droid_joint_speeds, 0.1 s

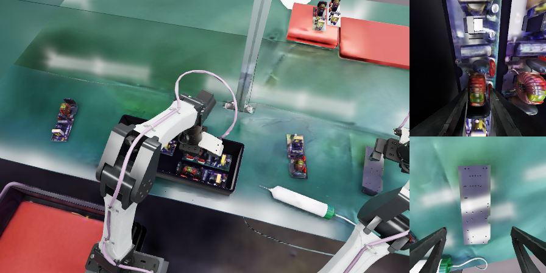R joints -29 150 152 -86 0 -17, 452 -486 109, 10 -6 -99, -23 -97 4, 88. L joints -15 125 94 -61 2 79, 386 116 48, -4 -3 -100, -100 7 4, 30. Camera 53 4 814, 45 11 -89, 23 -97 0

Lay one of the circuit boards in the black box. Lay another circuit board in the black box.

[0.00, 0.00, 0.00, 0.00, 0.00, 0.00, 0.01, 0.21, -0.16, 0.39, -0.38, 0.08, -0.09, 0.67]
